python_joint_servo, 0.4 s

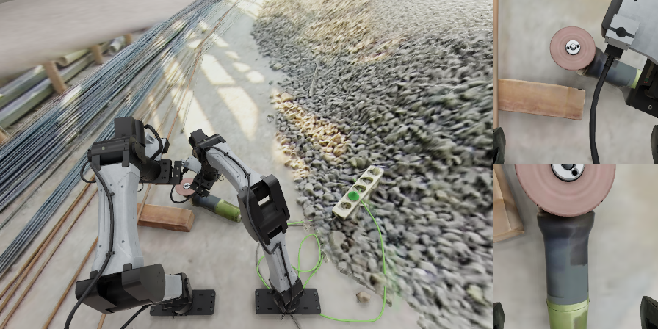R joints 35 115 107 -68 -8 -30, 352 106 161, 13 25 -96, 91 -41 2, 88. L joints 12 78 99 -84 6 11, 280 205 306, 46 -1 -89, -1 -100 1, 98. Camera -126 -58 821, 66 2 -75, 0 -100 -3
right.servo_j([0.607, 2.005, 1.872, -1.181, -0.134, -0.525])
right.gripper.move(0.088)
left.servo_j([0.210, 1.363, 1.720, -1.462, 0.111, 0.197])
left.gripper.move(0.098)

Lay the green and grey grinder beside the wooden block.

finish()
